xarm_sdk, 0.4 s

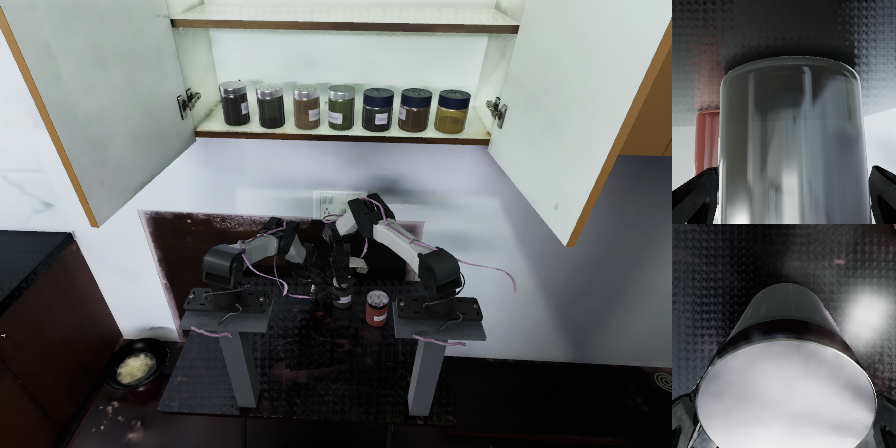R 413 -12 113, 0 0 -100, -96 -27 0, 90. L 413 0 60, -3 -82 -57, 100 -5 2, 77. Camera -650 -41 1141, 81 4 -58, 5 -100 0
right.set_servo_cartesian([413.4, -12.4, 112.8, -179.9, 0.1, -74.5])
right.set_gripper_position(850)
left.set_servo_cartesian([413.4, -0.4, 60.3, 178.2, 55.3, 85.8])
left.set_gripper_position(729)

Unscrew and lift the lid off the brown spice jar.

right.set_servo_cartesian([412.4, -13.0, 112.8, -180.1, 0.0, -74.5])
right.set_gripper_position(812)
left.set_servo_cartesian([415.8, 0.3, 61.4, 178.3, 55.2, 86.0])
left.set_gripper_position(340)
